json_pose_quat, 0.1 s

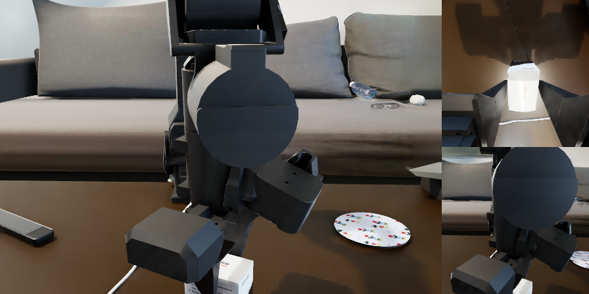R 301 59 51, -4 0 -100, 89 -45 -4, 44. Camera 606 67 259, -96 -2 -27, -2 100 -1
{"arm": {"position": [0.301, 0.059, 0.051], "rotation": [0.013, -0.852, -0.523, 0.017], "gripper": 0.044}}

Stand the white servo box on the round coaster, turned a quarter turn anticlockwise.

{"arm": {"position": [0.301, 0.059, 0.052], "rotation": [0.011, -0.852, -0.523, 0.014], "gripper": 0.039}}
